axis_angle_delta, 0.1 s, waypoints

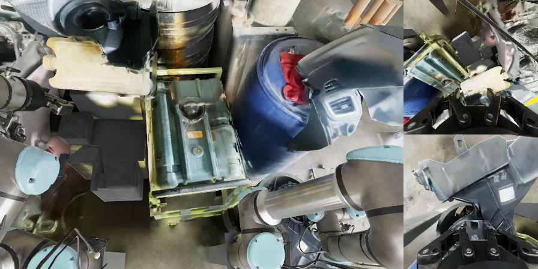R 125 -668 622, 0 1 -100, -33 94 1, 44. L 434 308 1117, 54 -13 -83, 47 86 17, 74. Camera 12 -9 1707, 46 -14 -88, -6 -99 12

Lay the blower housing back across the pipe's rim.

right position: 8.9 0.9 -1.5; rotation: 0.20 -0.98 0.03 3.5; gripper: 0.3
left position: 0.0 0.0 0.0; rotation: -0.76 -0.06 -0.65 0.5; gripper: 7.5
